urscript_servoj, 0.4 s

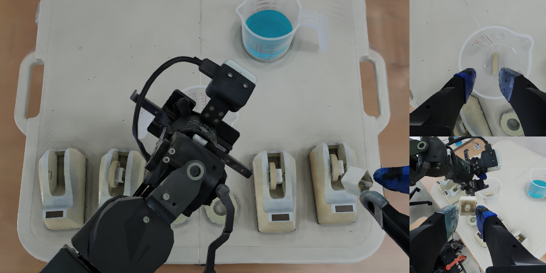R joints 1 106 -41 120 73 25 21, 237 -143 312, 51 76 -39, 77 -61 -18, 17. L joints -27 -2 42 71 0 9 62, 369 17 116, 57 -2 -82, -49 -81 -32, 25. Camera 157 -10 733, 29 3 -96, 0 -100 -3
servoj([0.0235, 1.8580, -0.7235, 2.1022, 1.2668, 0.4306, 0.3629]) # right
rq_move(208) # right
servoj([-0.4677, -0.0371, 0.7355, 1.2456, 0.0073, 0.1527, 1.0739]) # left
rq_move(187) # left

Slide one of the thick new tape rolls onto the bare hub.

rq_move(255) # right
servoj([-0.4787, -0.2053, 0.7494, 1.5524, -0.1875, 0.0160, 1.2481]) # left
rq_move(185) # left
